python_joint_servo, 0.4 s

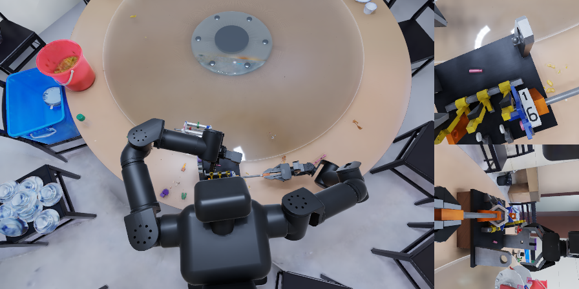R joints -58 -70 129 -78 -53 -67 42, 219 -253 112, -1 97 -25, 100 1 0, 14. L joints -96 16 -109 -118 59 72 -22, 313 3 144, 0 -1 -100, -94 34 0, 103. Camera 10 4 1258, 33 -1 -94, -9 -100 -2
right.servo_j([-1.004, -1.215, 2.260, -1.355, -0.922, -1.170, 0.727])
right.gripper.move(0.014)
left.servo_j([-1.674, 0.272, -1.902, -2.055, 1.037, 1.253, -0.388])
left.gripper.move(0.103)

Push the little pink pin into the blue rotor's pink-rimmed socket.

right.gripper.move(0.000)
left.servo_j([-1.646, 0.269, -1.915, -2.037, 1.028, 1.250, -0.370])
left.gripper.move(0.062)
